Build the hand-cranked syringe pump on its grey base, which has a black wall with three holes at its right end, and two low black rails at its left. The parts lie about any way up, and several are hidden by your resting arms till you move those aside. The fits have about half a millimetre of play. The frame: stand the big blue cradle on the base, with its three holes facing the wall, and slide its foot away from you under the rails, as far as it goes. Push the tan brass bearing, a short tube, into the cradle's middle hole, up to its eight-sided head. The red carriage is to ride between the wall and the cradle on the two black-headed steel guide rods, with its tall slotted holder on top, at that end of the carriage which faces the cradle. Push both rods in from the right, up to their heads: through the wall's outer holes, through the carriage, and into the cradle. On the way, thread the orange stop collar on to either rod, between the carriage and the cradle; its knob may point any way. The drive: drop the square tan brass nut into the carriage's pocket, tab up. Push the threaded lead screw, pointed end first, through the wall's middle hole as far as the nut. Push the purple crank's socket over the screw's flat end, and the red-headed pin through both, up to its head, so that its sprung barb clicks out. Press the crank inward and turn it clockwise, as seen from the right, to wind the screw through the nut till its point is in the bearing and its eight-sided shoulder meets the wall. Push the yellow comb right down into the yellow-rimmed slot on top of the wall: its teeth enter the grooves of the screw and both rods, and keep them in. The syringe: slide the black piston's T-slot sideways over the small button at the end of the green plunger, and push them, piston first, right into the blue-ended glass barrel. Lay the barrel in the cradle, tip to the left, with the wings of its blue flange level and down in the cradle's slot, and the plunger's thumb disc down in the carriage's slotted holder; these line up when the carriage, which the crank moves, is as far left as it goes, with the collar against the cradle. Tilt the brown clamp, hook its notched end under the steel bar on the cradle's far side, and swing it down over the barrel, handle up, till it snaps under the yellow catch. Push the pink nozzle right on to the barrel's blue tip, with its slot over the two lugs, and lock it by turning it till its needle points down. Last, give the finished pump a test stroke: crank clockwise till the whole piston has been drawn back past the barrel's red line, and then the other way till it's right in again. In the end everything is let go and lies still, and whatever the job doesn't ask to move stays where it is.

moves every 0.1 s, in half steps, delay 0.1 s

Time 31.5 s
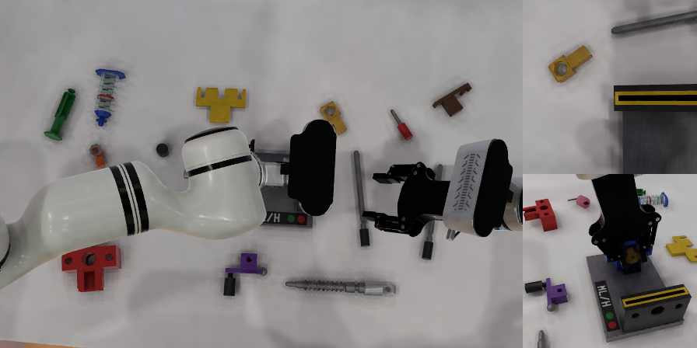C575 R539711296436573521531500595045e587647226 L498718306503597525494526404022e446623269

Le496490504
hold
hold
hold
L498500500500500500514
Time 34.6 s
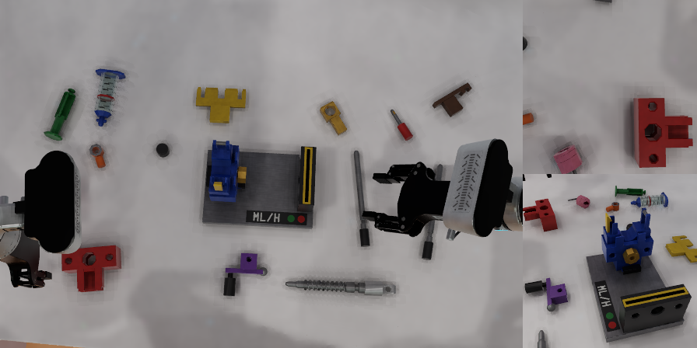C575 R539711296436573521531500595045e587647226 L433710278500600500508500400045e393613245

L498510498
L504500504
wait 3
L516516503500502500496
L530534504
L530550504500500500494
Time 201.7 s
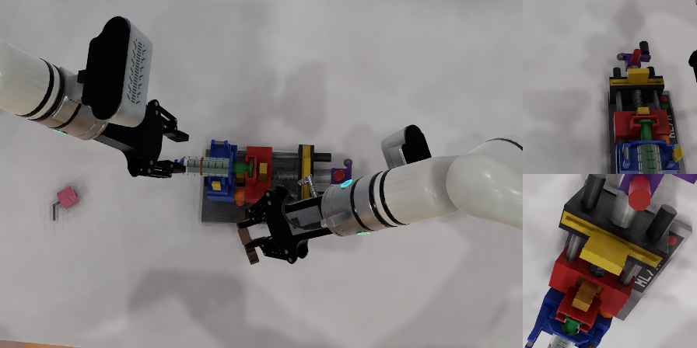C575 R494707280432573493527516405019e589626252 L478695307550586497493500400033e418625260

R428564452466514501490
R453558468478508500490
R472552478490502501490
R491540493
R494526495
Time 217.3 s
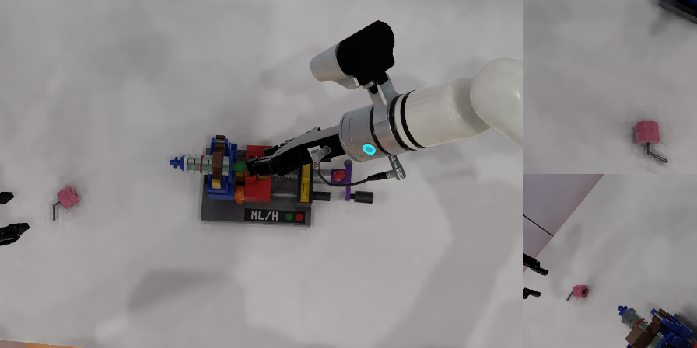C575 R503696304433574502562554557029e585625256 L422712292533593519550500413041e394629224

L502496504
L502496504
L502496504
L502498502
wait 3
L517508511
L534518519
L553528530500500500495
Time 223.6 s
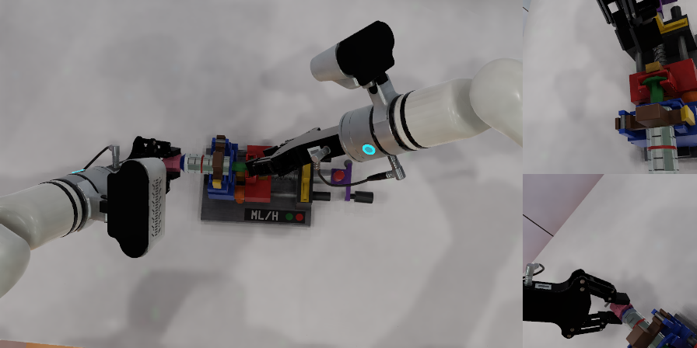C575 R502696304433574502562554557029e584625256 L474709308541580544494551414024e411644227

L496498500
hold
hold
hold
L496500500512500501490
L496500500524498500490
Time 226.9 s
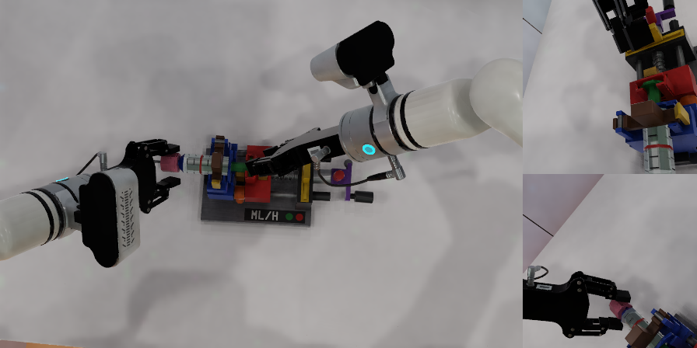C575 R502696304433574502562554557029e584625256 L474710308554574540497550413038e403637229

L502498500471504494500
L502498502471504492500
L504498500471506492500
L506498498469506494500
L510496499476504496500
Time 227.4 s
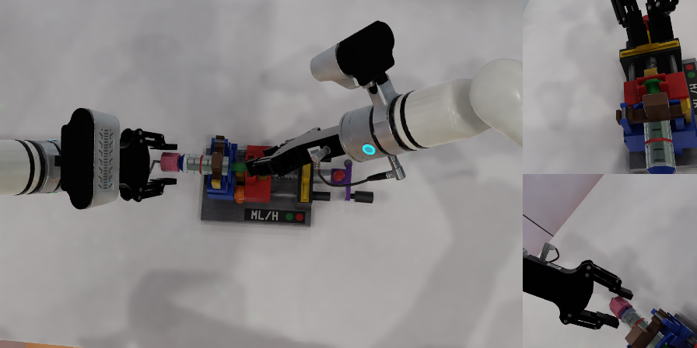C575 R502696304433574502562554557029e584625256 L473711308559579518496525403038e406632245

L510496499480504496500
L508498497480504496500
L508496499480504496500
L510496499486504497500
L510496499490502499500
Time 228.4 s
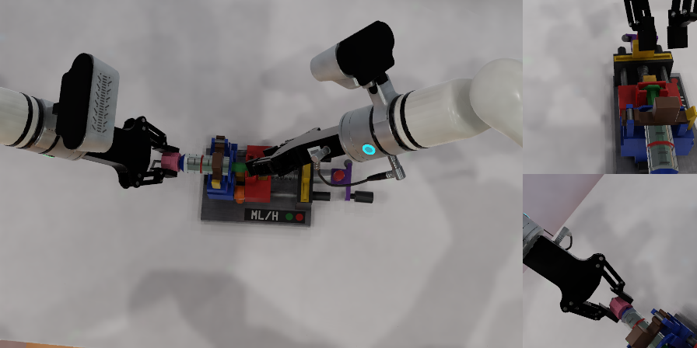C575 R502696304433574502562554557029e584625256 L474710308561579501493506400024e416627258

L502500500500500500493
hold
hold
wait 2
L500498500514500499490
L500498500528500498490
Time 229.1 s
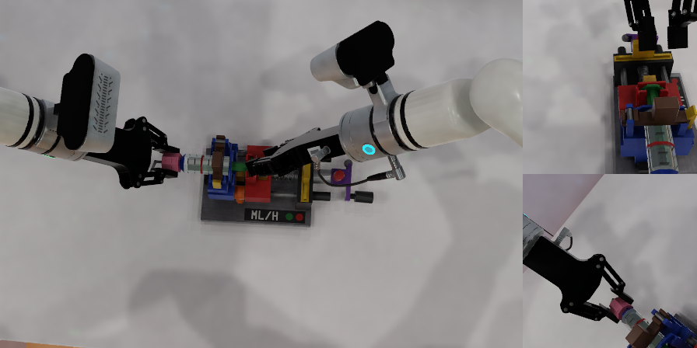C575 R502696304433574502562554557029e584625256 L475710308561579504493510401024e414628255

L494500498532500495490
L492502501532498497490
L492502503532498497490
L492500503532498497504
L492500503532498499500
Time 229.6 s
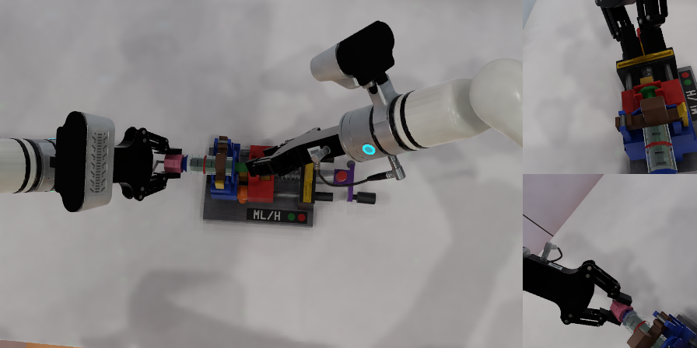C575 R502696304433574502562554557029e584625256 L475710308564573526493539408024e406635239

L494500504532498499490
L494502504532498497490
L494502502532498497504
L494500500530496498500
L496500500530496498490
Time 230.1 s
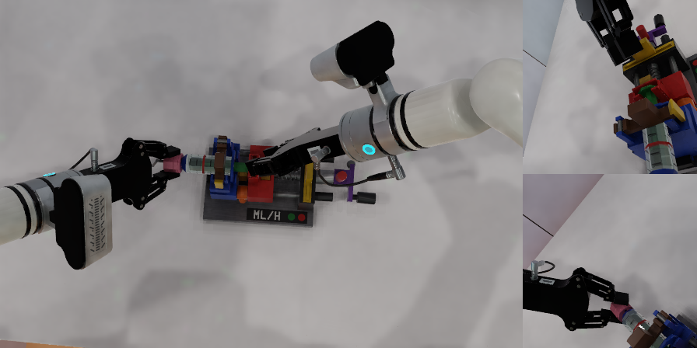C575 R502696304433574502562554557029e584625256 L475710309565561546493564424024e406642224

L496502502518496497490
L496502500504496498504
L496500500
L496502500500500500490
L496502500
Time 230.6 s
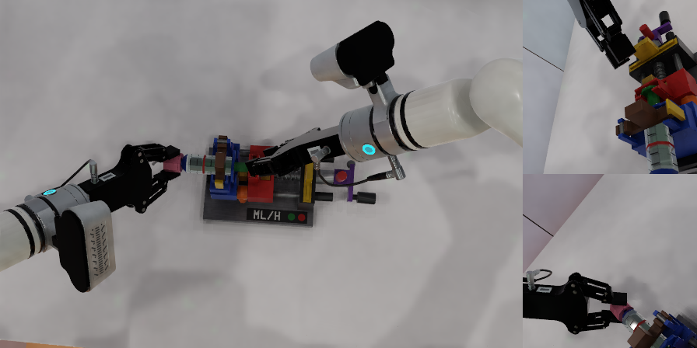C575 R502696304433574502562554557029e584625256 L475709309565556551495570429024e409645218

L496502500500500502504
hold
L496502500500500502490
hold
L498502500500500500504
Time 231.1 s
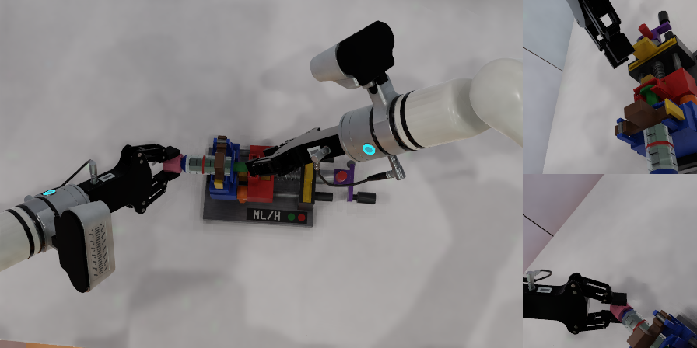C575 R502696304433574502562554557029e584625256 L474710309565556551495570429024e409645218

hold
L498500500500500500490
L498500500500500500514
L498500500500500500514
L500500500500500500511
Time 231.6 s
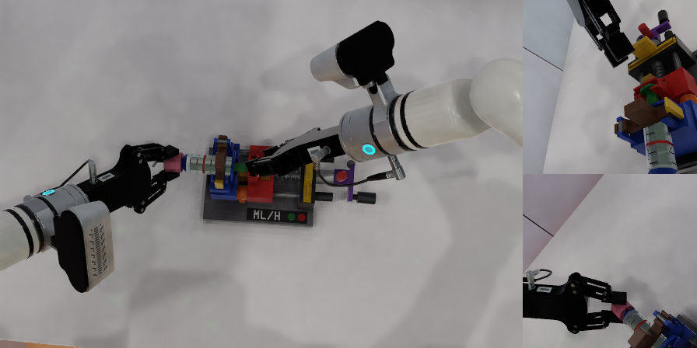C575 R502696304433574502562554557029e585625256 L474710309565556551495570429034e409645217

hold
hold
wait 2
R520494496507490493500 L495488488
R540488493515482487500 L488474475
R571490490526468476500 L472468472
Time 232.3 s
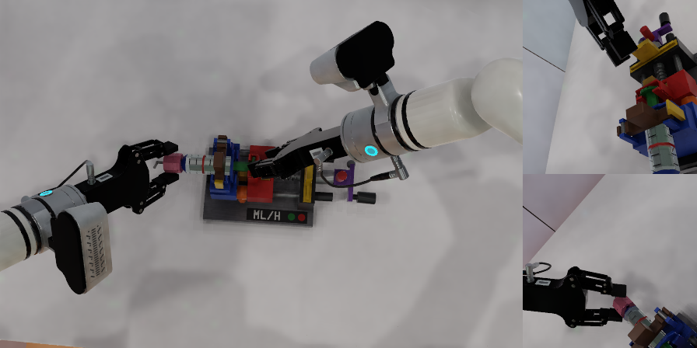C575 R505695303436576502560549564029e587623256 L473707307565556552495571429036e407643216

R593496486533456467500 L460468477
R603508485533448463500 L443462493
R603514487533444461500 L434458501
R599532488529444461500 L442464505
R595548488523444464500 L456474502
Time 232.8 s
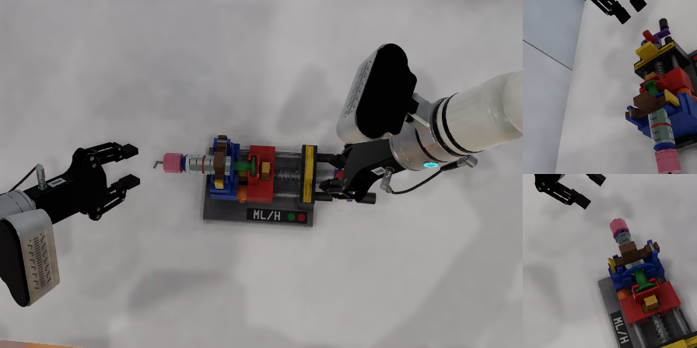C575 R529698299461592502529510595029e594616256 L461697305565556551495571429036e400638211

R575560488514462473500 L476488500
R551562492509476483500e499528488 L490498501
R520560496503488494500e489536491
R498554496
R492528499
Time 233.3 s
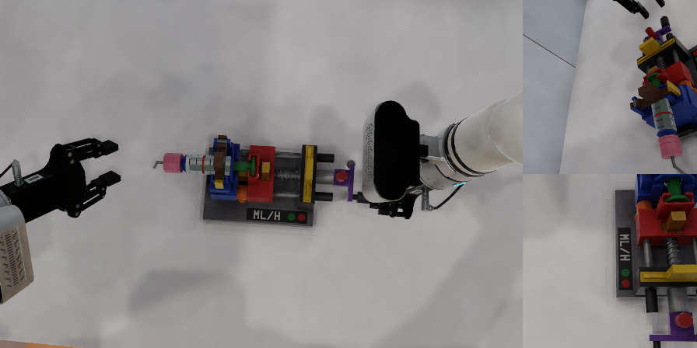C575 R540713297474597502509500600029e594618255 L458696305565556551495570429036e398636211

R498510498
hold
hold
hold
R498514500
R494526500
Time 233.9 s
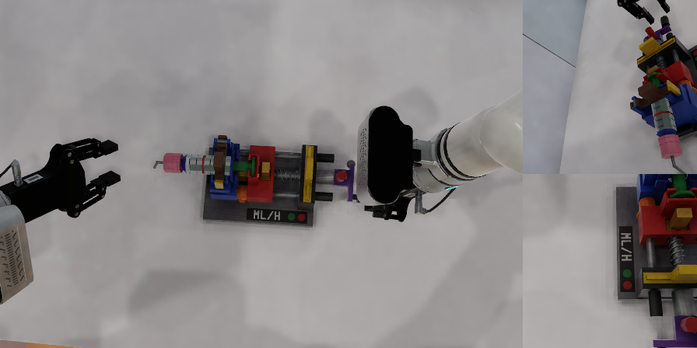C575 R539715297474596502509500600029e592620255 L458696305565556551495570429036e398636211

R492532499
R490532499
R494518498500500498482
R498506498500500498482
R500500502500498500488
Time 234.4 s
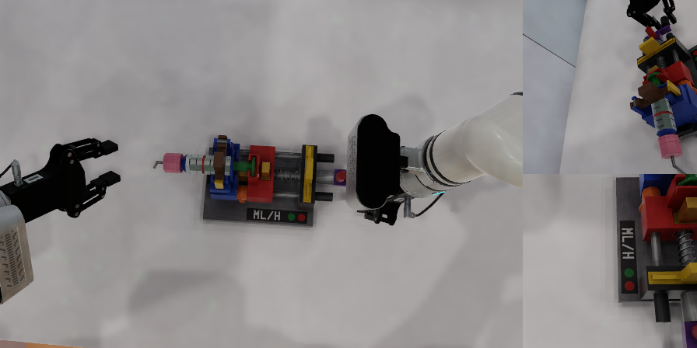C575 R538720297475597502509500600015e589623255 L458696305565556551495570429036e398636211

hold
hold
hold
R500498500500500500507
hold
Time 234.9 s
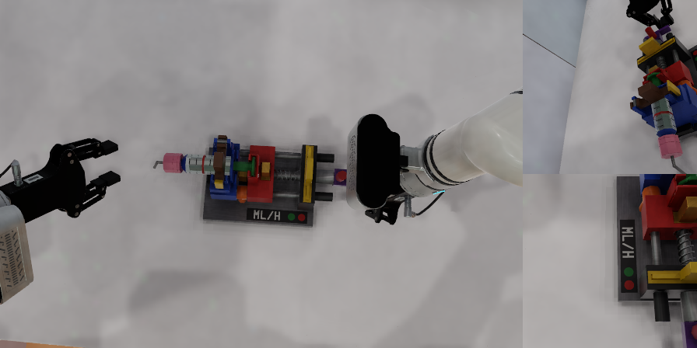C575 R538720297474597502509500600015e589623255 L458696305565556551495570429036e398636211

hold
hold
hold
R500492500
R500482498
R501472508
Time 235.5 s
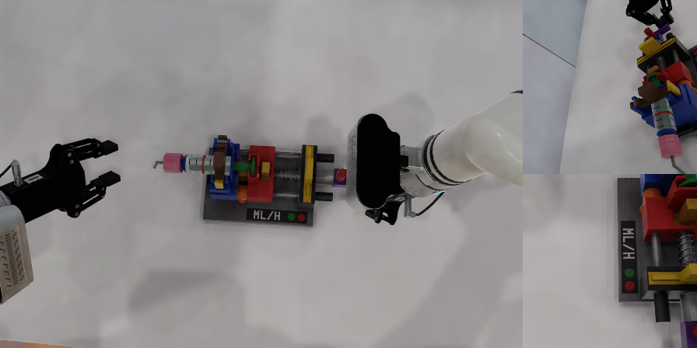C575 R538719297474597502508500600015e589622256 L458696305565556551495570429036e398636211

R502468520
R503474532
R503482538
R501500538
R499514536
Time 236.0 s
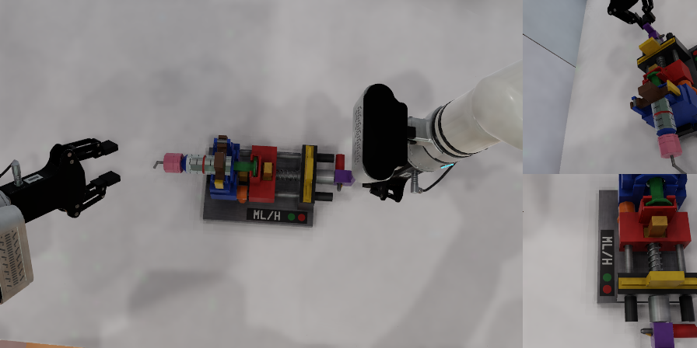C575 R539714305474597502508500600015e586619259 L458696305565556551495570429036e398636211

R498526528
R498534520
R498538506
R498540496
R499538482
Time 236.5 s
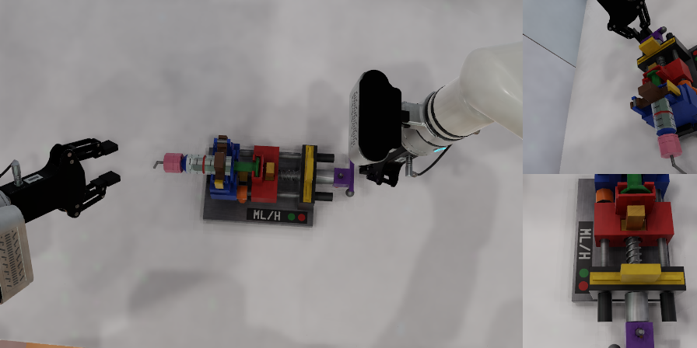C575 R539721309474597502508500600015e579622260 L458696305565556551495570429036e398636211

R498534470
R497520462
R499508458
R499492462
R499480466
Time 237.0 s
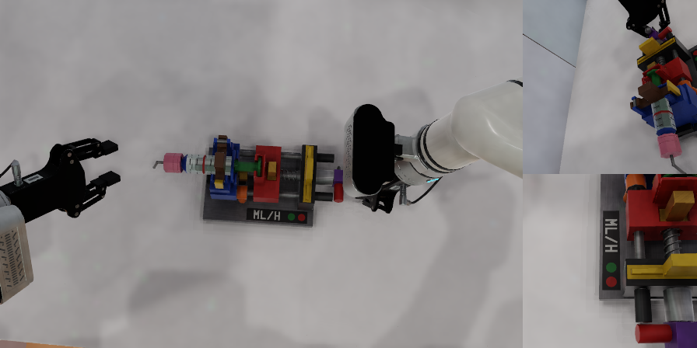C575 R538725300475597502508500600015e584624257 L458696305565556551495570429036e398636211

R500468478
R501462488
R502462504
R503464516e502490504
R502472528e489492511
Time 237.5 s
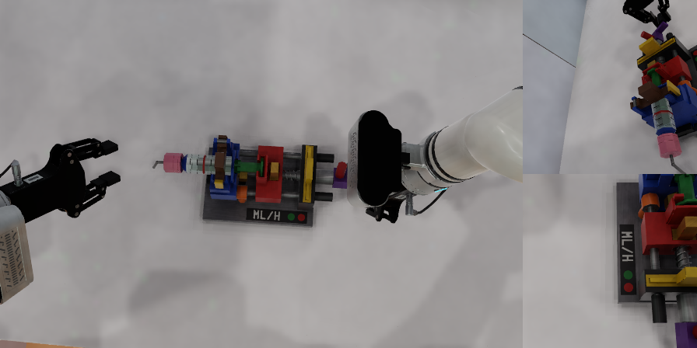C575 R538716298474597502508500600015e589621256 L458696305565556551495570429036e398636211

R503482536
R501496538
R501508540
R498522528
R500532524
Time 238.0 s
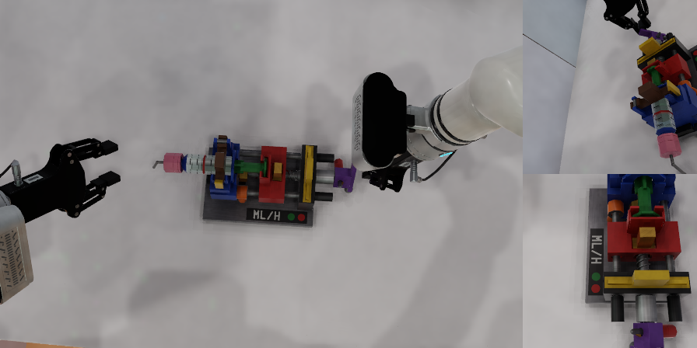C575 R539715307474597502508500600015e583621259 L458696305565556551495570429036e398636211

R499538512
R498542500
R497538486
R498534474
R499524464
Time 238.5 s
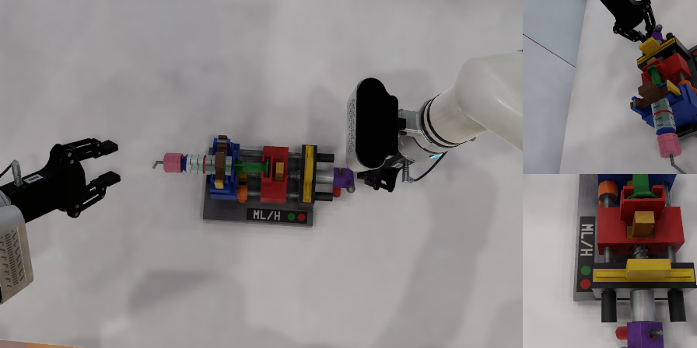C575 R538723307474597502508500600015e578624260 L458696305565556551495570429036e398636211

R499512458
R499496462
R499484464
R500472474
R501464484
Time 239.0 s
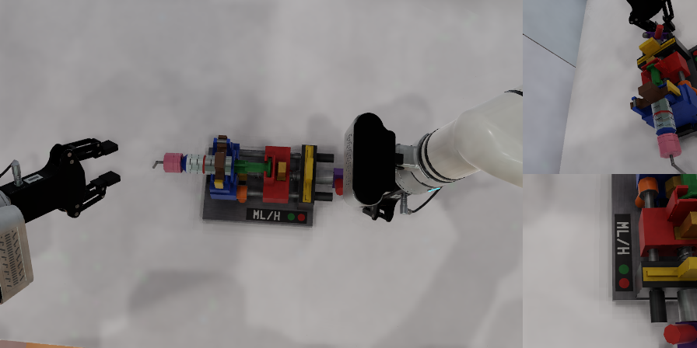C575 R538722297475597502508500600015e587625255 L458696305565556551495570429036e398636211

R502462500
R503462512
R503472518
R502484520
R501494510
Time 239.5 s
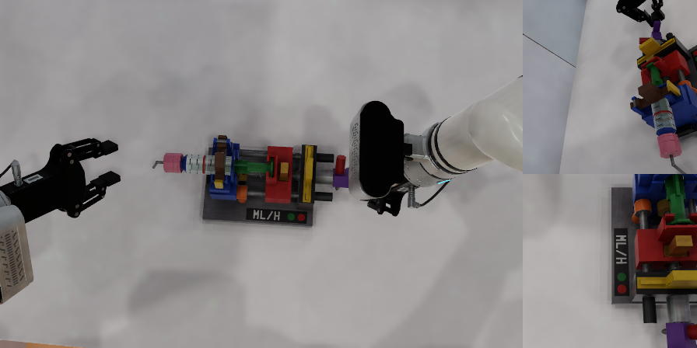C575 R538714300474597502508500600015e590621256 L458696305565556551495570429036e398636211

hold
hold
hold
R499506492
R499510484
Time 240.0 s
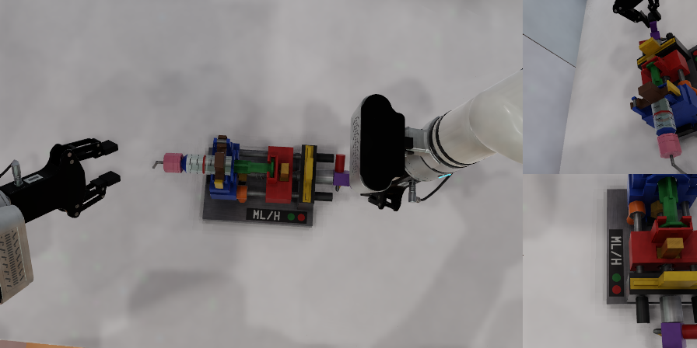C575 R538714300474597502508500600015e589621256 L458696305565556551495570429036e398636211

R498526480
R499536482
R500544494
R501544508
R500534522
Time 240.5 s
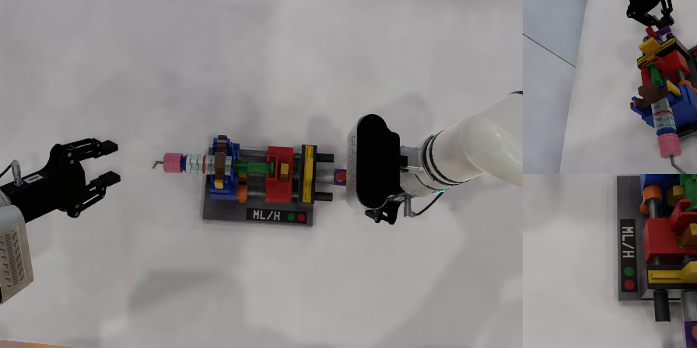C575 R538723298474597502508500600015e587624255 L458696305565556551495570429036e398636211

R501526532
R501510538
R501498540
R503482534
R502470528
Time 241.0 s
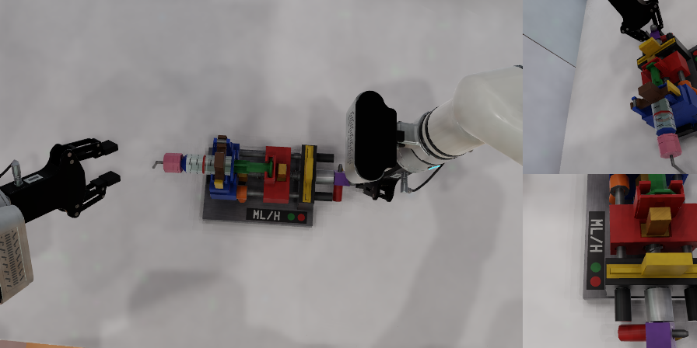C575 R539724307474597502508500600015e580624259 L458696305565556551495570429036e398636211

R499462516
R498456506
R499460490
R498466476
R499480464
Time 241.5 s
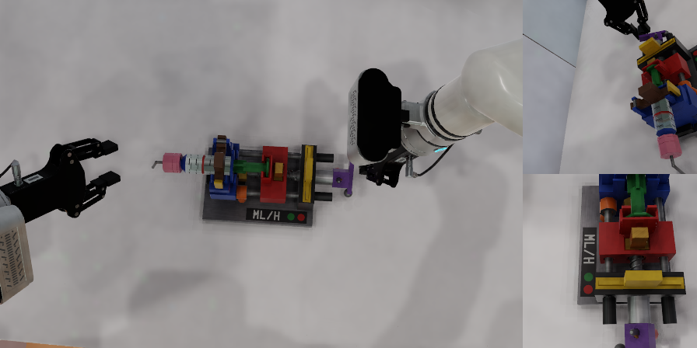C575 R538714307475597502509500600015e583621260 L458696305565556551495570429036e398636211

R499492458
R499510460
R499522462
R500534474
R501540484
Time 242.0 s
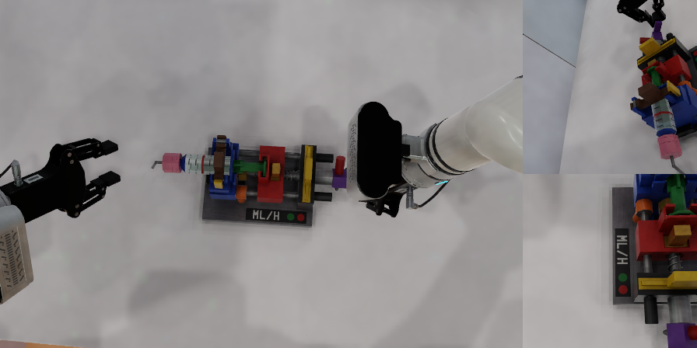C575 R538717297474597502508500600015e589623256 L458696305565556551495570429036e398636211

R500544500
R501542514e472528498
R500532526e462520507
R501522534
R501506538
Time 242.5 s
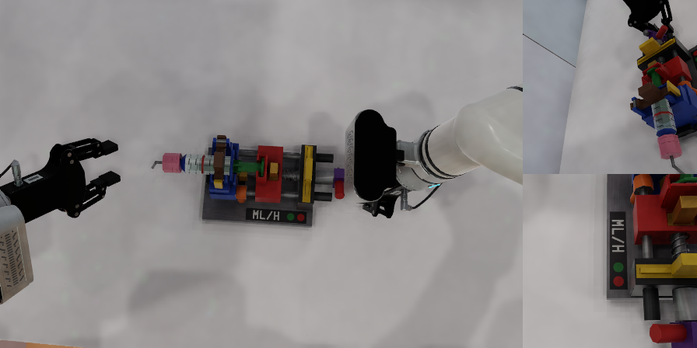C575 R538725301474597502508500600015e584627255 L458696305565556551495570429036e398636211

R501494538
R503478532
R502466528
R501460514
R500456502
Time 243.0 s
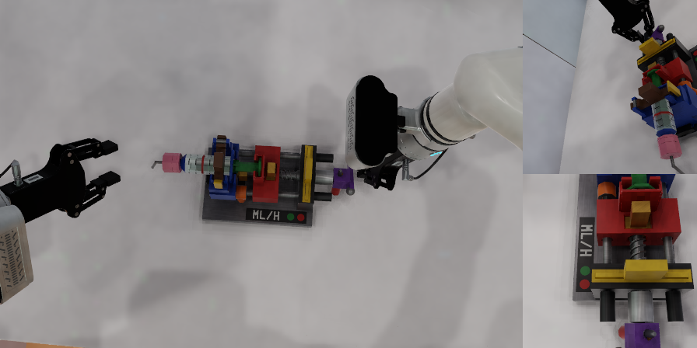C575 R538720309475597502508500600015e579623260 L458696305565556551495570429036e398636211

R501462484
R500468472
R499484462
R499498458
R499514462
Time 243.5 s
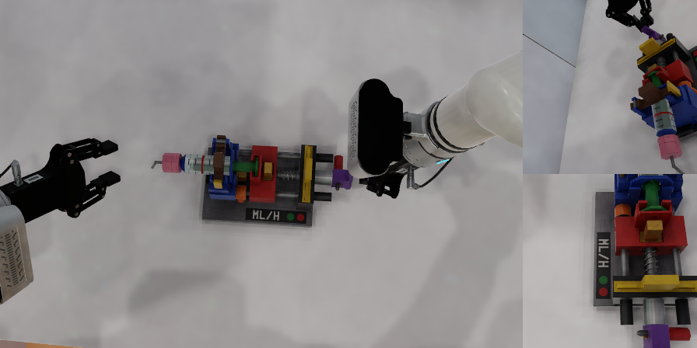C575 R538713302475597502508500600015e586622257 L458696305565556551495570429036e398636211

R499526464
R500536478
R501544488
R500544504
R501540516
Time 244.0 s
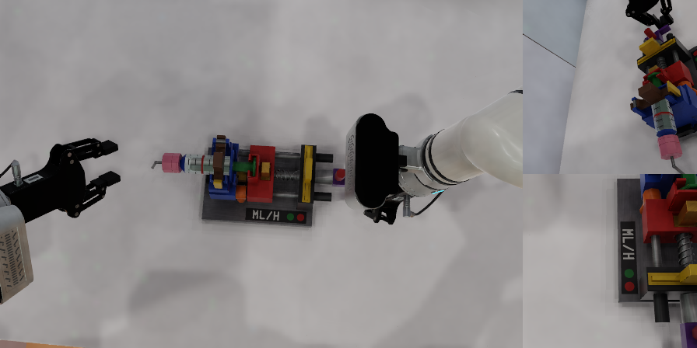C575 R538722297474597502508500600015e588625254 L458696305565556551495570429036e398636211

R500526520
R500512520
R499504510
hold
R499496490
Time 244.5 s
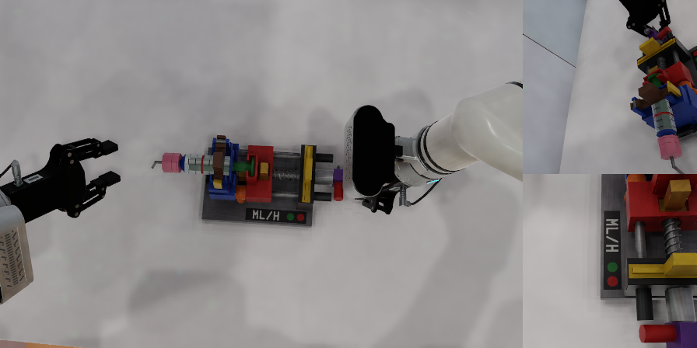C575 R538725301474597502508500600015e584627256 L458696305565556551495570429036e398636211

R498492480
R501494486
R502498496
hold
hold
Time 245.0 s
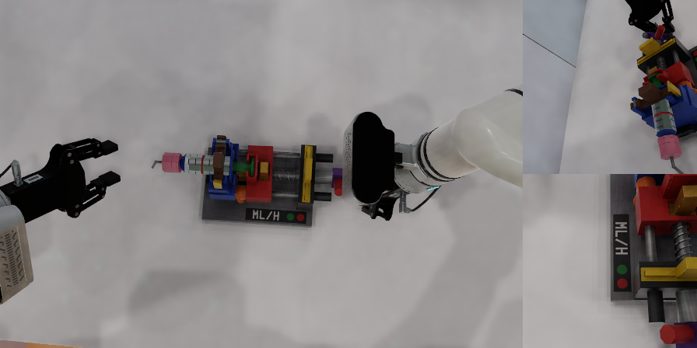C575 R537724299474597502508500600015e585627255 L458696305565556551495570429036e398636211

R502500500500500500514
R502500500500500500512
R502500500500500500508
hold
hold
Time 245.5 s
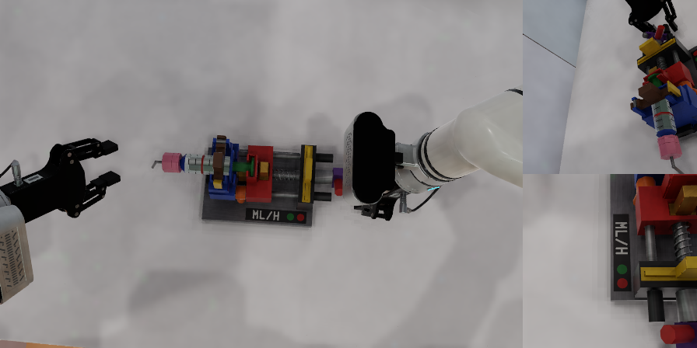C575 R537724299474597502508500600026e587626255 L458696305565556551495570429036e398636211

hold
R506480500
R512460499
R518444501
R520438500
R520442500
R518448501
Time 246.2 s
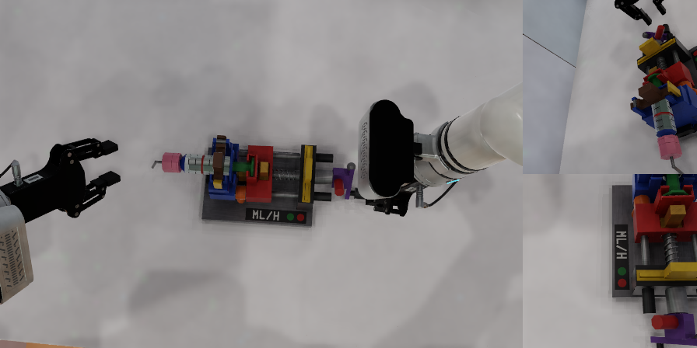C575 R541711298474597502508500600026e592621254 L458696305565556551495570429036e398636211

R510470501
R502490504
hold
hold
hold
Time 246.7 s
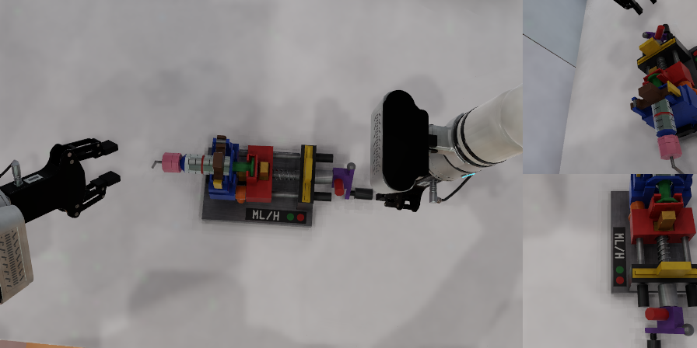C575 R542707299474597502508500600026e594618254 L458696305565556551495570429036e398636211

hold
hold
hold
hold
hold
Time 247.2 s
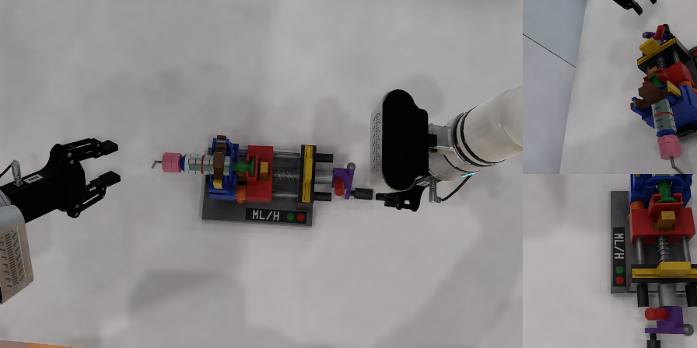C575 R542707299474597502508500600026e594618255 L458696305565556551495570429036e398636211

hold
hold
hold
hold
hold
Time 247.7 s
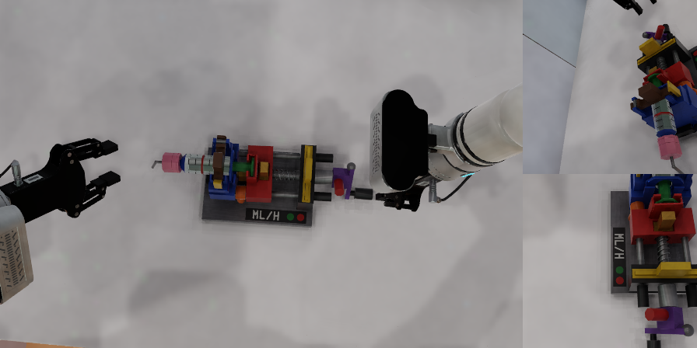C575 R542707299474597502508500600026e594618255 L458696305565556551495570429036e398636211

done
